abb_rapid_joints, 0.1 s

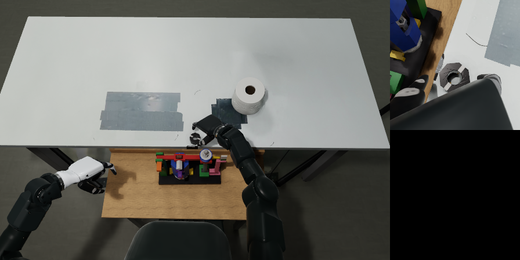R joints -68 -13 48 61 -35 -20 17, 592 -18 39, -12 53 -84, 94 33 7, 66, tips -15 69 196, -8 146 189, -19 101 133, -40 110 125, -61 122 120. L joints -22 70 -8 -21 -6 6 -45, 342 268 180, -34 -73 -60, 89 -45 5, 60, tips 62 77 160, 54 168 157, 50 112 118, 72 114 107, 94 120 97. Camera 77 -37 1145, 44 2 -90, 5 -100 0
T_ROB_R: MoveAbsJ [-67.9,-12.9,48.5,61.0,-34.5,-20.4,17.0], vmax, fine, tool0;
T_ROB_R: g_MoveTo 65.7;
T_ROB_R: Set_thumb [-14.9,68.9,196.3];
T_ROB_R: Set_index [-7.8,146.1,189.0];
T_ROB_R: Set_middle [-18.6,100.6,133.4];
T_ROB_R: Set_ring [-40.0,109.8,125.4];
T_ROB_R: Set_little [-60.8,122.2,120.1];
T_ROB_L: MoveAbsJ [-21.8,70.1,-7.8,-20.9,-6.2,5.7,-45.1], vmax, fine, tool0;
T_ROB_L: g_MoveTo 59.8;
T_ROB_L: Set_thumb [61.7,76.5,159.5];
T_ROB_L: Set_index [54.3,168.3,157.0];
T_ROB_L: Set_middle [50.3,112.0,117.9];
T_ROB_L: Set_ring [71.8,114.1,107.0];
T_ROB_L: Set_little [94.1,119.6,96.7];

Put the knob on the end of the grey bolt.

T_ROB_R: MoveAbsJ [-67.9,-12.9,48.5,61.0,-34.6,-20.4,17.0], vmax, fine, tool0;
T_ROB_R: g_MoveTo 70.9;
T_ROB_R: Set_thumb [-14.9,69.2,196.3];
T_ROB_R: Set_index [-7.8,145.9,188.9];
T_ROB_L: MoveAbsJ [-18.1,72.5,-5.4,-19.6,-7.0,2.3,-44.8], vmax, fine, tool0;
T_ROB_L: g_MoveTo 65.3;
T_ROB_L: Set_thumb [61.7,76.6,159.6];
T_ROB_L: Set_index [54.3,167.7,157.1];
T_ROB_L: Set_middle [50.3,112.0,117.8];
T_ROB_L: Set_ring [71.7,114.1,106.9];
